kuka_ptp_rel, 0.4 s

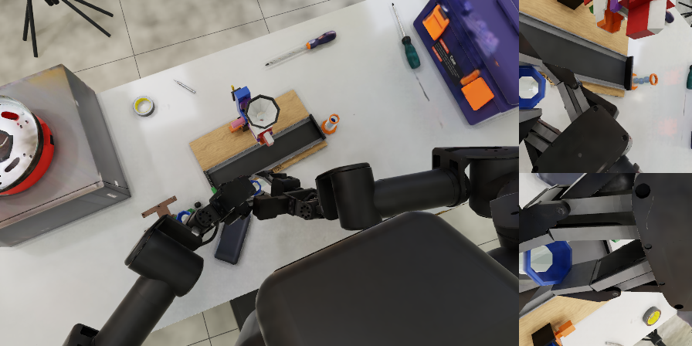R joints -19 -41 75 -132 -19 58 -23, 269 3 102, 55 44 -71, 83 -38 40, 41. L joints 3 47 -41 -136 8 46 -24, 262 26 142, 25 -68 -69, -95 -29 -6, 40. Camera 158 49 893, 18 -7 -98, -36 -93 0

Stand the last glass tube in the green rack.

R: PTP_REL {A1 0.56, A2 -1.61, A3 -0.43, A4 -2.74, A5 -0.55, A6 1.00, A7 -0.62}
R: GRIP(42.3)
L: GRIP(0.0)
